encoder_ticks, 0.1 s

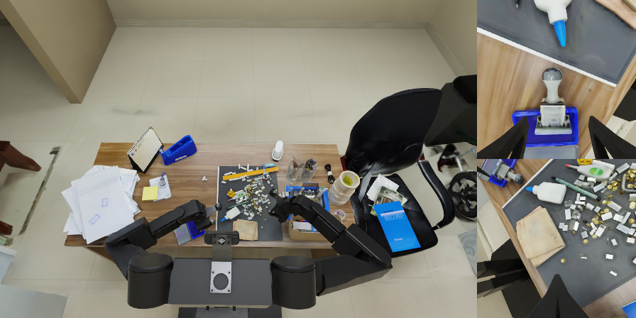R joints -26 59 47 -110 -77 15 59, 328 -191 139, 7 60 -80, 78 -53 -32, 0. L joints 30 -36 -59 111 46 -7 -86, 313 113 69, 5 -15 -99, -91 -40 1, 59. Camera -108 -45 1263, 54 0 -84, 1 -100 0
1747,2714,2577,796,1172,2224,2715,0,2392,1638,1379,3310,2569,1970,1070,59

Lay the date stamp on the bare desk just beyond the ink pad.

1751,2716,2575,784,1170,2224,2709,0,2406,1626,1363,3313,2568,1978,1075,58
